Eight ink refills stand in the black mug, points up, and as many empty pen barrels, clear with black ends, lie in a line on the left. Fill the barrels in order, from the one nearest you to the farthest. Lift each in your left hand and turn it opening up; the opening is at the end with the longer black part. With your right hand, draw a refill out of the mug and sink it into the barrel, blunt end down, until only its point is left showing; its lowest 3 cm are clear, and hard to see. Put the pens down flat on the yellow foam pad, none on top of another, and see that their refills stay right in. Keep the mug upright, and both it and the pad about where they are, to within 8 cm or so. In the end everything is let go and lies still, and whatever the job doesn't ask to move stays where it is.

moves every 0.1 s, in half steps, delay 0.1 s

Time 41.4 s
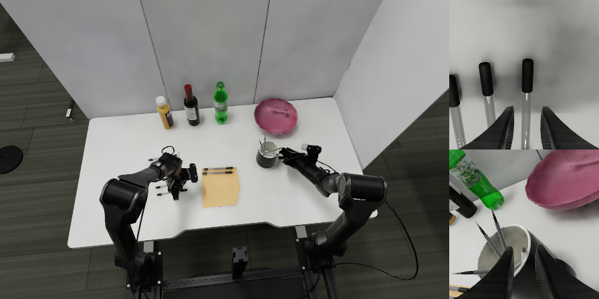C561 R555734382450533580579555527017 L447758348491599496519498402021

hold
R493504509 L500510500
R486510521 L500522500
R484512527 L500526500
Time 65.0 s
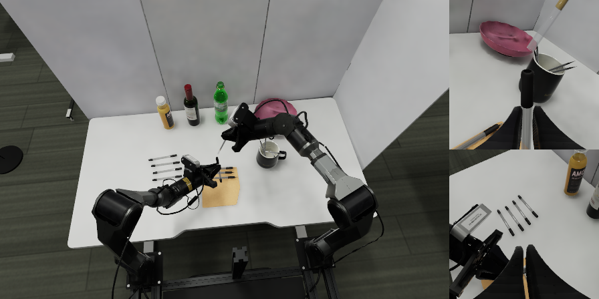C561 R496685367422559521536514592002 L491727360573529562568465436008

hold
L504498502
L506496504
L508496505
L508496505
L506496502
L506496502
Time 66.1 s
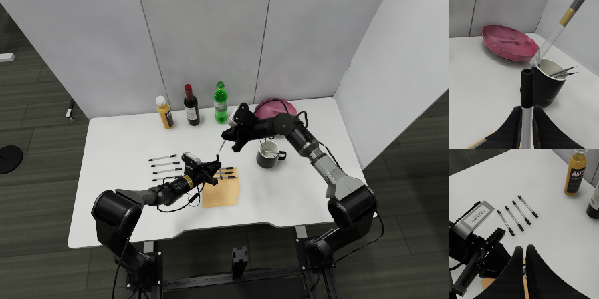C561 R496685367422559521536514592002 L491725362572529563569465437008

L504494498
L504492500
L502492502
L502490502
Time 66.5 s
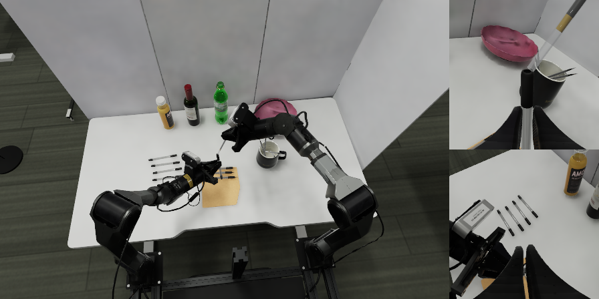C561 R496685367422559521536514592002 L492724362572529563569465437008

L502488504
L502488504
L500492502
L500494502
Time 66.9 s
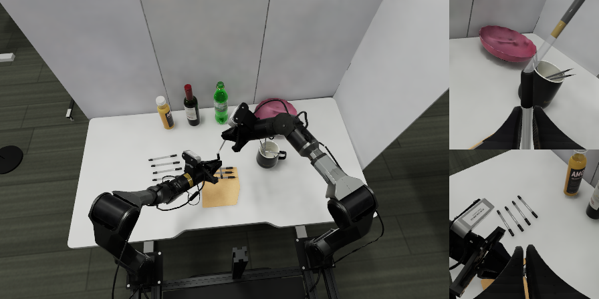C561 R496685367422559522536514592002 L492723362573530562569465436008

L500494502
L500494502
L502494502
L502494502
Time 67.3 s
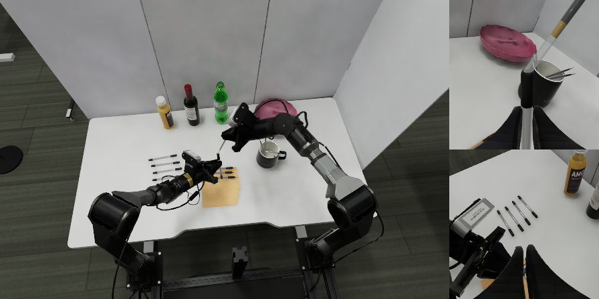C561 R496685367422559522536514592002 L492723362573530562569465436008

L502494502
L502494502
L500494502
L500496502
L502496502
L500496502
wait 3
L496498506513502509493
L491500511526506520493
L487500517536508529493
L484500521540510531493
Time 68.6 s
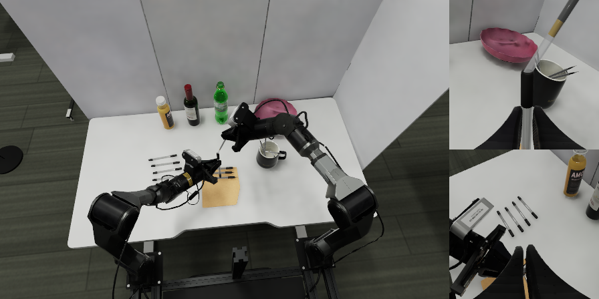C561 R495684367422558522536514592002 L491723363572530563569474432008

L484500521540510531493
R502504498 L486500519540510531493
R502504498 L486498519539508533493
R502504498 L487498517539508533493
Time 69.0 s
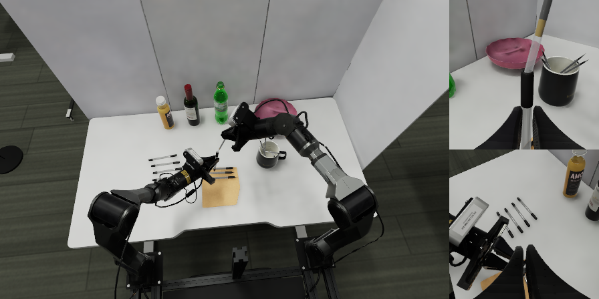C561 R495684367422558522536514592002 L489722365571528564566503425008

R498514498 L489504511524504522493
R494524500 L492508505511500513493
R488552499 L496512502
R482574499 L496512500
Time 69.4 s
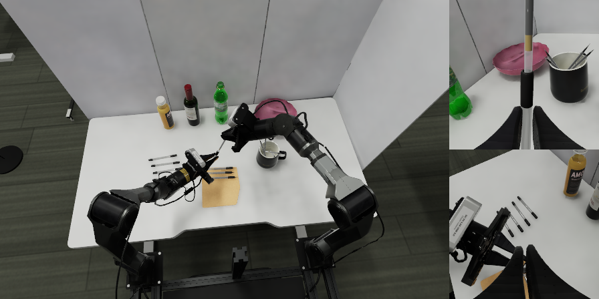C561 R495686367422558522536514592002 L489720367571526565561522424008

R476590500 L496512500
R472598500 L498512498
R474594498 L498512498
R476590498 L498508498
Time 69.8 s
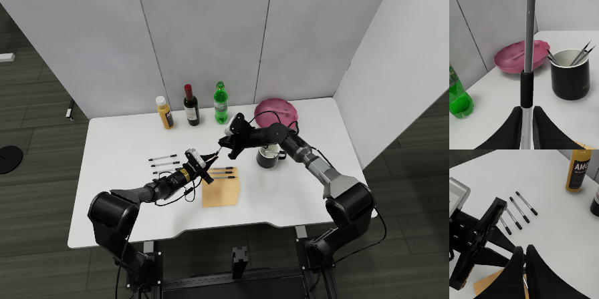C561 R492698367421557523536513592002 L488721367570527566561524425008

R484566499 L498508500494498496493
R490544497 L498506500496498496493
R494526498498500498516 L496506500496498496493
R496520498498500498516 L496504500
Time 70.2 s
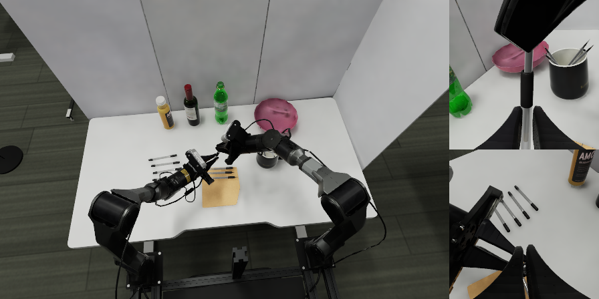C561 R490706367422558523537513592004 L489721367571528565561523424008

R502512496498500498511 L496502502
R508494501 L498512496
R526472500510504495500 L503520492497502514493
R542456498523508488500 L505524490496502522493
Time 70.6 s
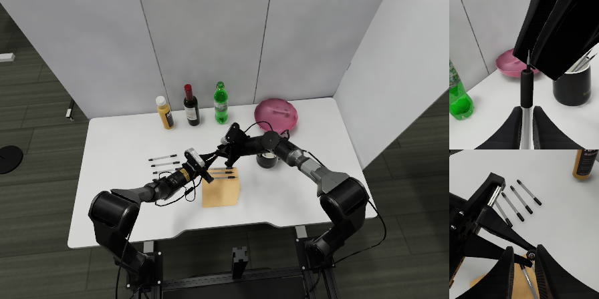C561 R490708366422559521536514592017 L488720368570525567563521425008

R573454496546518478500 L511542487490504545493
R595462498563524469500 L522552482488506567493
R616482504581526469500 L528564476481512587493
R630496509593524472500 L528574472476514598493
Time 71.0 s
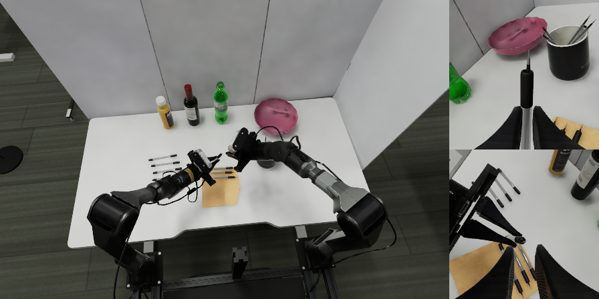C561 R502704363433563539542488590017 L490727366563545563556531423008

R636512511598518480500 L522580472465516601493
R632520511598512484500 L517584469461520605493
R622524510581506491500 L513592465448524600493
R616524510565502493500 L509592461440522595493
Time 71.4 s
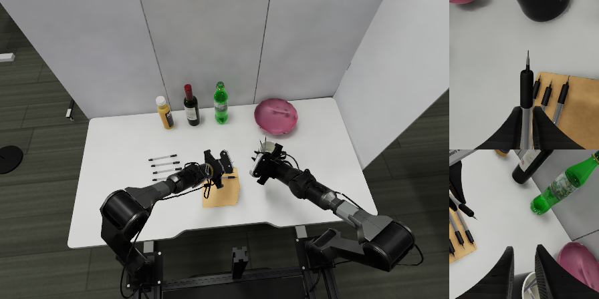C561 R529713363449543574543439566017 L496739363528585545526538411008

R598530506536496505500 L505588464439522581493
R584538503515490515500 L501584464442518569493
R564554503490488525500 L496564472458514547493
R550570504473488530500 L492546475471510530493
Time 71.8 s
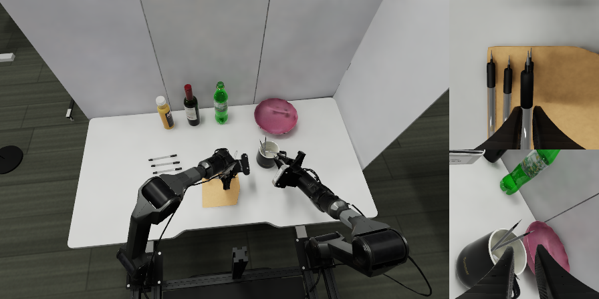C561 R545720365450534580544431557017 L498752360498598518509518402008

R530562506472490526500 L493522483485508517493
R515550507476492520500 L497506490493506509493
R503518510491494513500 L497500492496506506493
R497498510499496510500 L497498492496504506493
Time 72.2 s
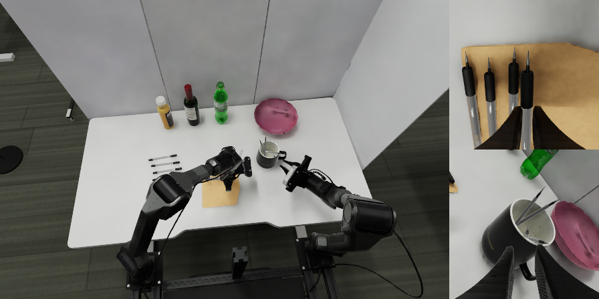C561 R552733365443542571549448570017 L497756359492599510506511401008

R495486510503498508500 L497500492498504506493
R495484508505498506500 L495500492498504506493
R495484508505498506500 L497500492498504506493
R495484508505498506500 L497500494
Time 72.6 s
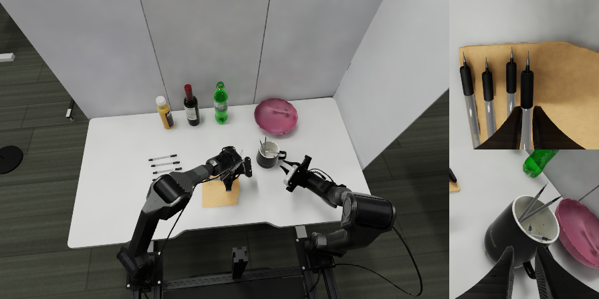C561 R552733365443542571549449570017 L497756358491599509505510401008

R496488506504498504500
R498492504
R500496502
hold
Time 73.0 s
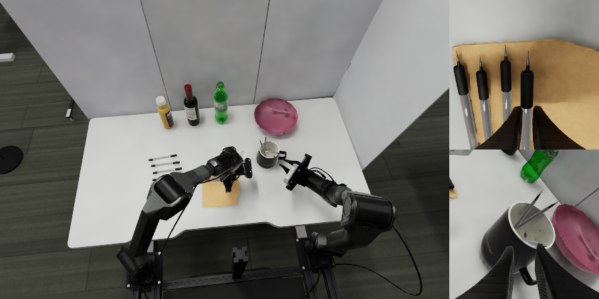C561 R551731366441539571550448570017 L497756358489599508504509400008

hold
hold
L502512500
L504524500
L504530500
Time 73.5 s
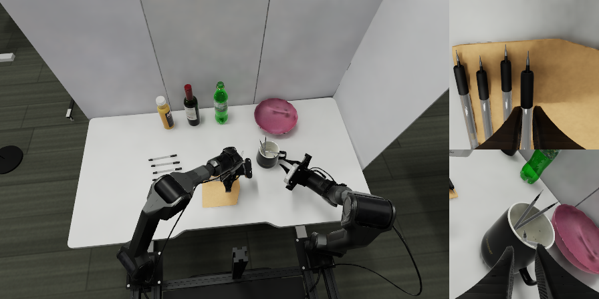C561 R551731366441539571550449570017 L497756358489599508504509400008

L502532500
L502526500
L500520498
L498514498500496498514
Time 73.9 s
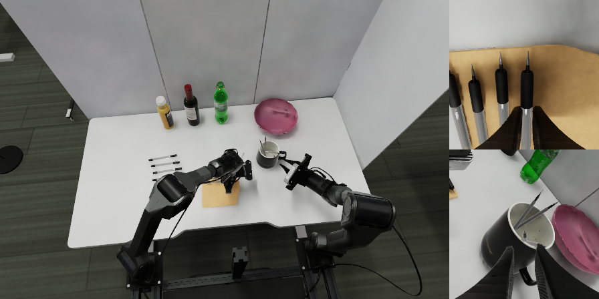C561 R551731366441539571550449570017 L497760358489599508503509400008

L498508498500498498506
R495504508 L498500498
R491508513 L498494498
R484514525502502498500 L490478497
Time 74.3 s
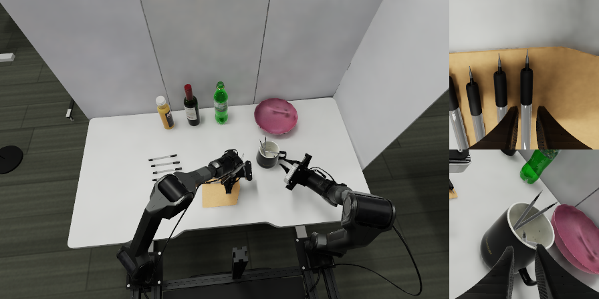C561 R551732367441539571550449570017 L497761358489599508503509400014

R479518532 L482462499
R482516529 L444450501498494498500
R488512523 L407450504494492500500
R493508511 L365466511492490499508
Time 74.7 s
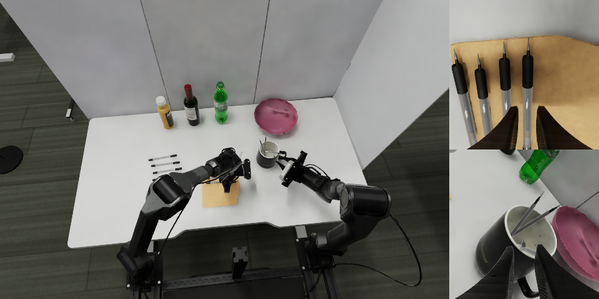C561 R548734371441539571550448569017 L494755358490599509503510401014

R498504506 L342482513490488499508
L334498516490488497505
L338506521490488495500
L344518523492490495500
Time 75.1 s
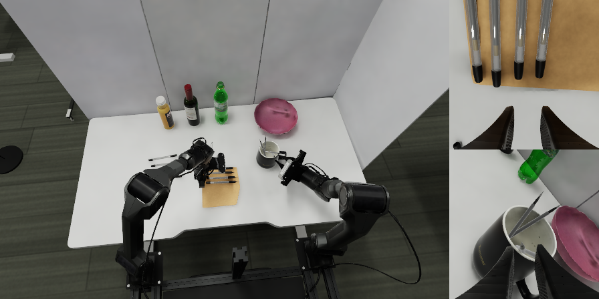C561 R548734372442539571550448569017 L468752360488599502509503400021

L350526522492490495500
L378532516494492496500
L407532512496494496500
L447526506
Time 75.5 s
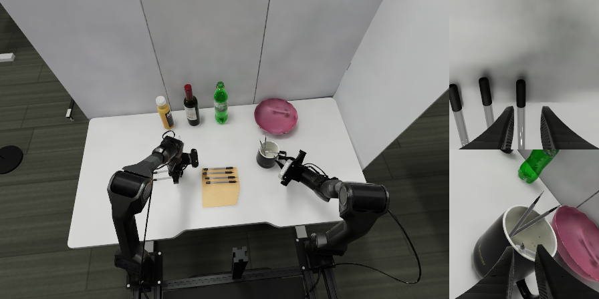C561 R548734372442539571550448569017 L445755364489599497514499401021

L476520500
L492514495
L497510494
L499508494
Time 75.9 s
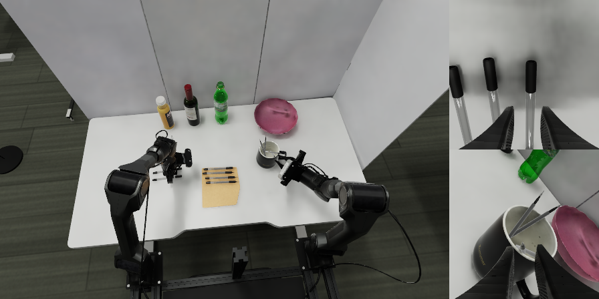C561 R548735372442539571550448569017 L440757365490599497514499401021

L499508494
L499508494
L499506494
L498504496
hold
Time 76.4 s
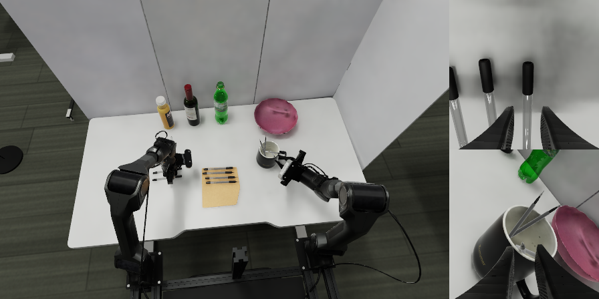C561 R548735372442539571550448569017 L440758364491599497515498401021

hold
hold
R491504507502498498500 L498510502
R483510517504498494500 L498520502
R478512522504498496500 L498526500
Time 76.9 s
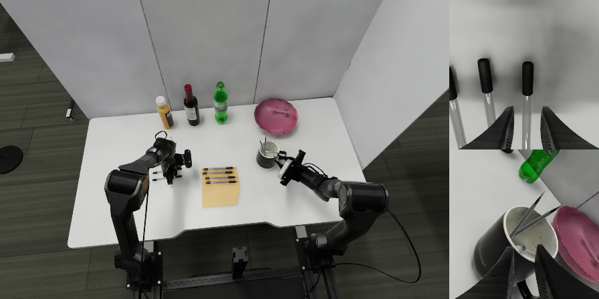C561 R546735373442539571549447569017 L440759364491600497515498401021

R480510524 L498526500
R489506517 L498522500
R495500510 L500518502
R498498504500500500484 L500512502502500500479
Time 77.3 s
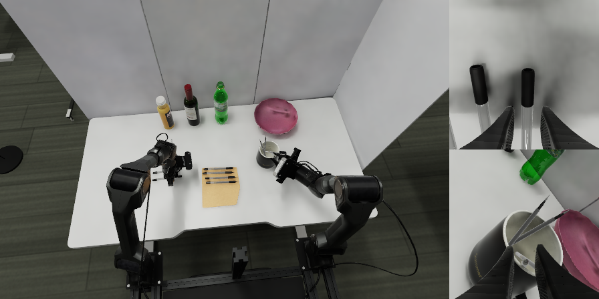C561 R544737376442539571548446569017 L440763364491600496515498401021

R498498502500500500484 L500508502502500500479
R500498500500500500495 L498508498500500502491
L499508494498500502493
L499508494498500502493
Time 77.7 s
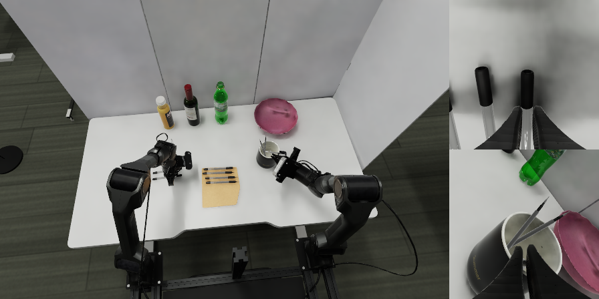C561 R544737376442539571548445569003 L440763365492600498515499401008

L499508494498500502493
R500496496 L498502496
R501490492 L498494496
R502474480 L500472496512490499493
R501462468 L504452496524484496493
R496440457504498498498 L520424500548472484493
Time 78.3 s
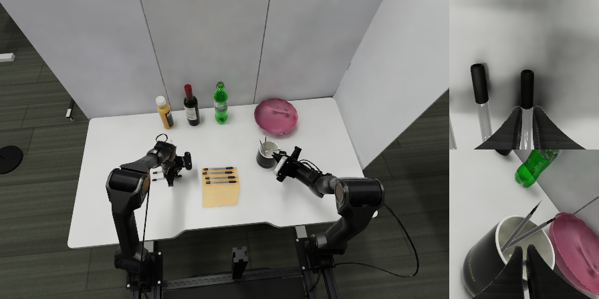C561 R544733376443538573549445567003 L440762363492600499518500402008

R492426453510496499498 L535404511566464475493
R483400460522498498498 L559400511576462460493
R477384468530500499498 L578404508577462448493
R462380477526506498498 L596412504568466433493
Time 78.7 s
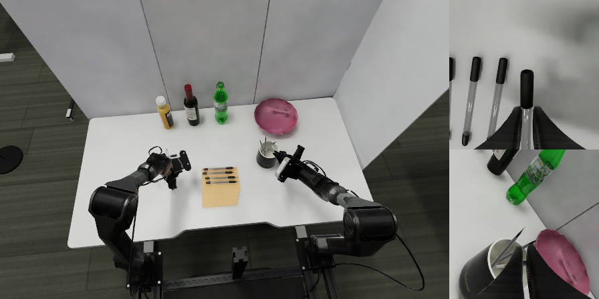C561 R542718370441530575547438562003 L445750362502595530539527412008

R455382486518514500498 L608418501561470423493
R440390495494516503498 L594430506548476432493
R460432499488512503498 L584442503529484438493
R452440498471510508498 L592444500524488428493
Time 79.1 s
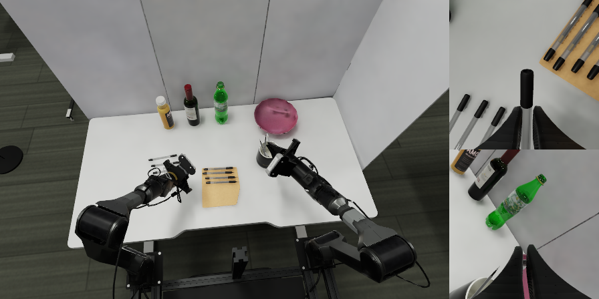C561 R533699368445523580550433554003 L460741361525577558563533430008

R430444496451506510498 L615444492515492411493
R402434496431502512498 L632442487508494398493
R386450495416492515498 L627442491499498398493
R379474488408480516498 L619442492492502401493
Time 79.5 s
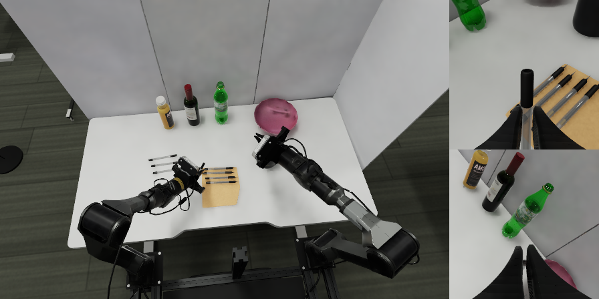C561 R521687369446539574557452567003 L476736360551556566577505437008

R377494482410464521498 L597444496493504419493
R381502478416454525498 L576446498493506437493
R411508483436458523498 L546456502499506462493
R437508485454464520498 L527462508504504478493
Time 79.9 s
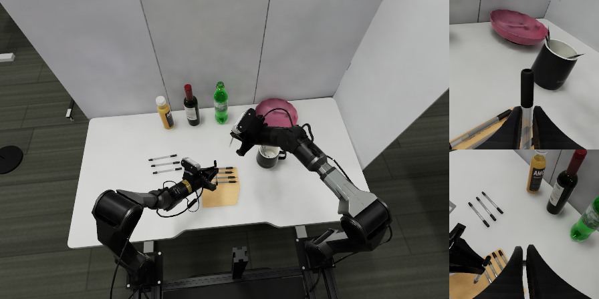C561 R501684368430560539547498588003 L489731358569535564572469439008

R467506489475478512498 L517468509507504489493
R487502493490488505498 L511472511506504495493
R496498496498494502498 L507474511506504497493
L507474513506502497493
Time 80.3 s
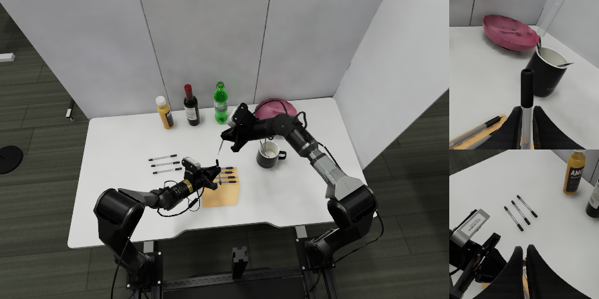C561 R495685367422559522537515592003 L491729358572531562569465437008

L505476512506502497493
L505476512506500497493
L505478512506500497493
L505478510506500497493
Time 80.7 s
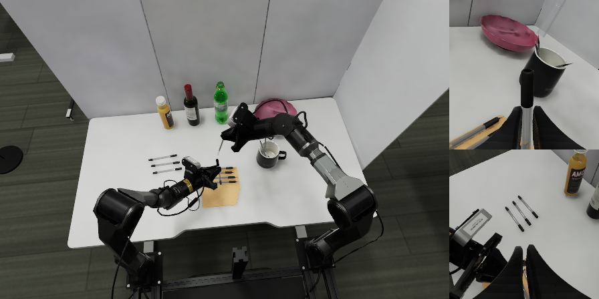C561 R495685367422559521536514592003 L491729358572531562569464437008

L505478510506502497493
L507478509506502497493
L505480508506500499493
L504486504
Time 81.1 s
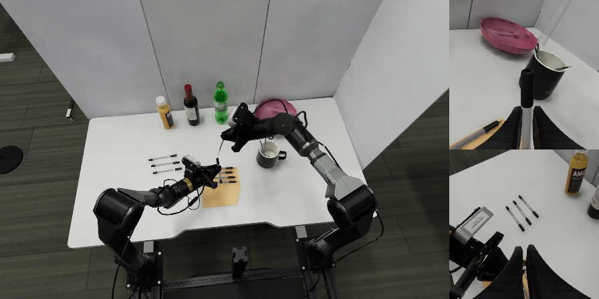C561 R495685367422559521536514592003 L491728359573530562569465436008

L502490502
L500496502
hold
hold
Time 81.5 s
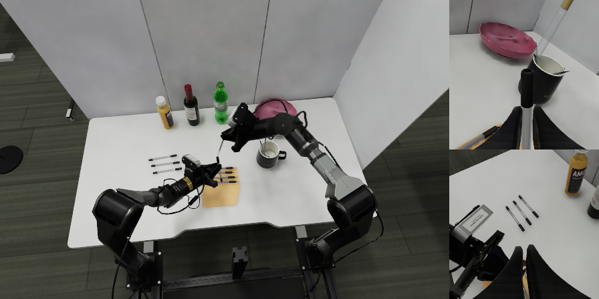C561 R495685367422559521536514592003 L492726360573529562569465436008

hold
hold
hold
hold
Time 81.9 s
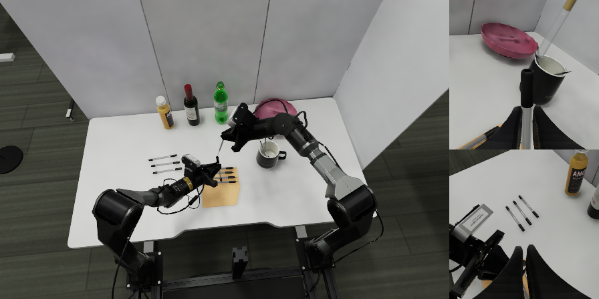C561 R495685367422559521536514592003 L491726360572529563569465436008

L502496496
L504492494
L505492492
L504494494
L502494494
L502496496
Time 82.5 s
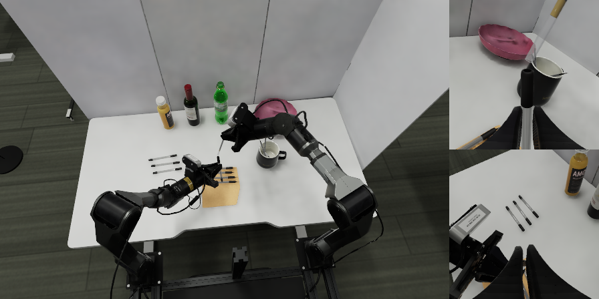C561 R495685367422559521536514592003 L492724359572528563569466436008

L502496498
L500498500
L500498500
L500496500
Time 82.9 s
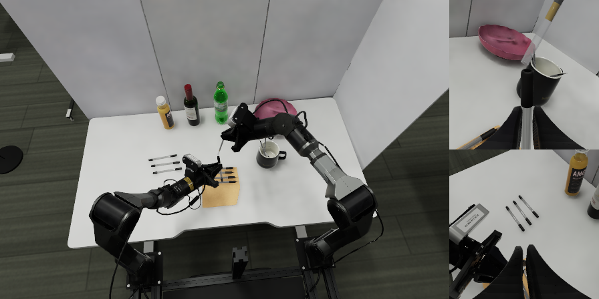C561 R495685367422559521536514592003 L492724359572529563569466436008

L500494502
L500492504
L500490504
L498492504
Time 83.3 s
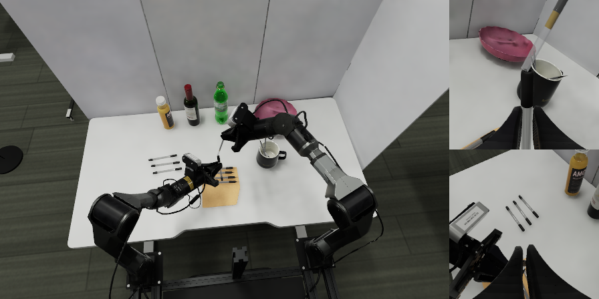C561 R495685367422559521536514592003 L492723360572529563569466437008

L498492502
L500490504
L500490504
L500490504
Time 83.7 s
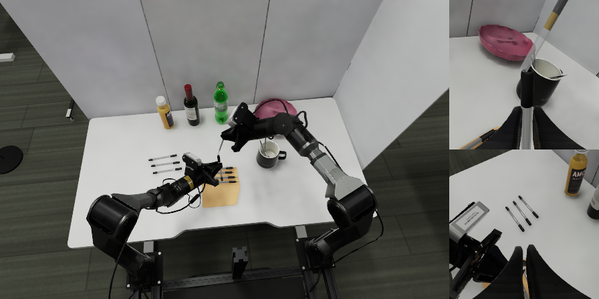C561 R495685367422559521536514592003 L492723360572530563569466437008

L500490504
L500490504
L500490504
L500490504
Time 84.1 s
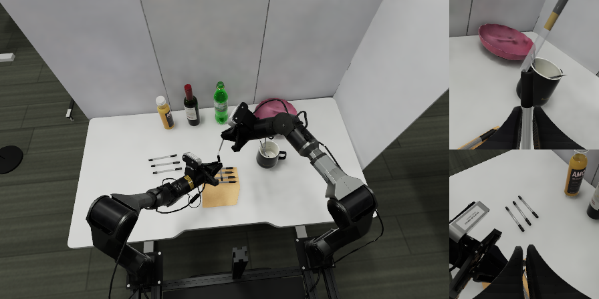C561 R495685367422559521536514592003 L492723360572530562569466437008

L500492504
L500492502
L500492502
L500492502
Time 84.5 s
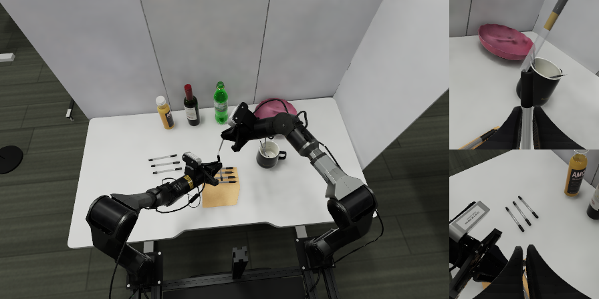C561 R495685367422559521536514592003 L492722360572530562569466436008

L500494502
L500494502
L502494502
L502494502
L502496500
R502504498 L502496500
L500496500
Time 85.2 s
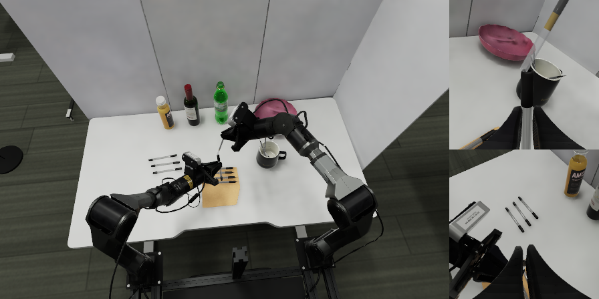C561 R495684367422558521536514592003 L492722360572530562569465436008

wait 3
R500504500
R500504498
R500504498
hold
hold
R500504500
hold
L502504498
L502510496
L502514494
L503516492
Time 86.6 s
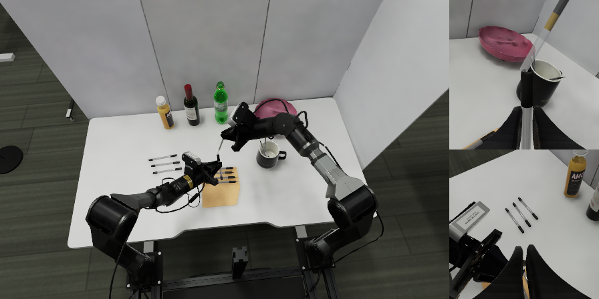C561 R495684367422558522536514592003 L492722360572529563569466436008

L500516496
L498514498
L498510500
L498508500
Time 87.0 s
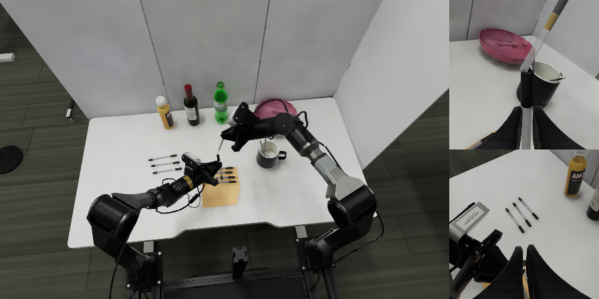C561 R495684367422558522536515592003 L492722360572528563569466436008

L500506498
L500504500
L500502500
L500500502
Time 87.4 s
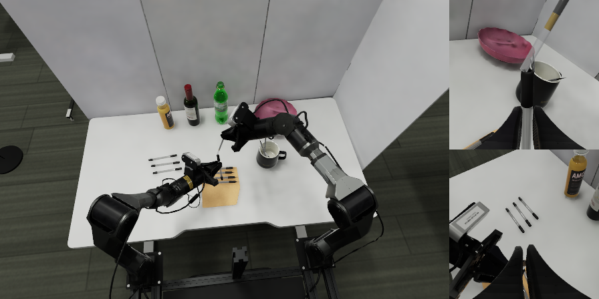C561 R495684367422558522536515592003 L492722360573528563569465436008

hold
hold
hold
hold
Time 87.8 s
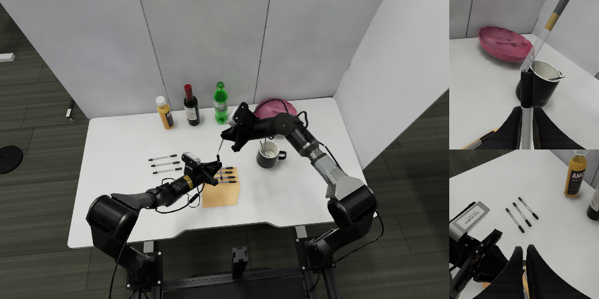C561 R495684367422558522536515592003 L492722360573529562569465436008

hold
hold
hold
hold
